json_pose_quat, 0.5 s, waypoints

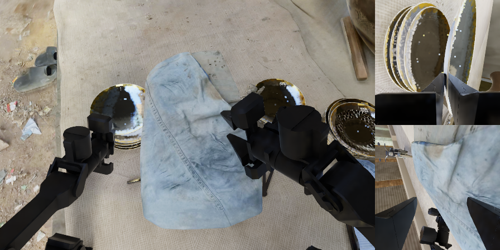R 266 -69 352, 65 59 -48, -35 -33 -88, 62. L 343 250 139, 84 -16 -52, 52 -8 85, 1. Camera -1 14 823, 49 1 -87, 5 -100 1
{"right": {"position": [0.266, -0.069, 0.352], "rotation": [0.467, -0.786, 0.346, -0.211], "gripper": 0.062}, "left": {"position": [0.343, 0.250, 0.139], "rotation": [0.378, 0.668, 0.562, 0.308], "gripper": 0.001}}

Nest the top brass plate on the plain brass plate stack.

{"right": {"position": [0.266, -0.069, 0.351], "gripper": 0.063}, "left": {"position": [0.355, 0.262, 0.289], "rotation": [0.377, 0.649, 0.572, 0.331], "gripper": 0.000}}
